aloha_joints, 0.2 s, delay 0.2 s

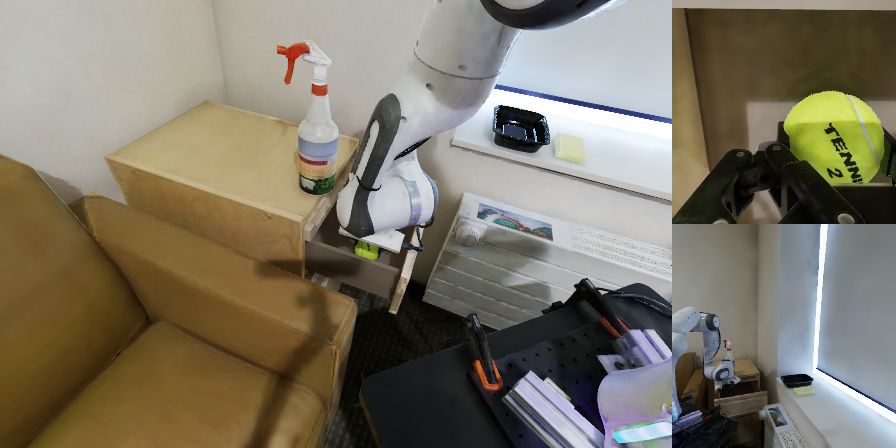R joints 21 62 -4 -112 21 179 36, 534 116 -154, 9 -2 -100, 64 77 4, 59. Camera 36 425 482, 67 -28 -69, -33 -94 7
[0.366, 1.081, -0.072, -1.954, 0.369, 3.119, 0.635, 0.67]

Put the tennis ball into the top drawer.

[0.338, 1.112, -0.053, -1.918, 0.366, 3.138, 0.633, 0.91]
